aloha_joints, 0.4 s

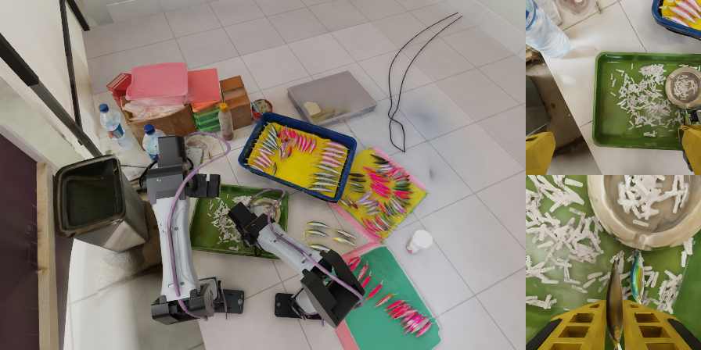R joints 46 82 48 -45 11 35, 206 20 66, 27 1 -96, 17 -98 4, 12. L joints 14 76 97 -84 5 12, 267 199 308, 45 2 -89, 1 -100 -1, 94. Camera -84 -6 994, 50 2 -87, 6 -100 1
[0.240, 1.330, 1.692, -1.470, 0.094, 0.208, 1.00, 0.808, 1.427, 0.840, -0.785, 0.190, 0.612, 0.12]

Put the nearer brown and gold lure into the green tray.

[0.240, 1.330, 1.692, -1.470, 0.094, 0.208, 1.00, 0.821, 1.476, 0.753, -0.556, 0.230, 0.633, 0.07]
